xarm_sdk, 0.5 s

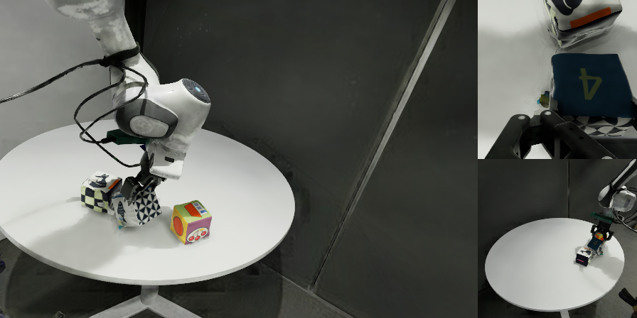R 564 -25 88, -2 38 -93, 100 4 0, 70. Camera 118 -485 540, 82 38 -42, 50 -84 22
arm.set_servo_cartesian([563.8, -25.1, 88.2, -179.9, -22.1, 92.2])
arm.set_gripper_position(678)

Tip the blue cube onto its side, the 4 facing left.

arm.set_servo_cartesian([552.4, -29.6, 90.7, -179.9, 7.1, 90.9])
arm.set_gripper_position(289)
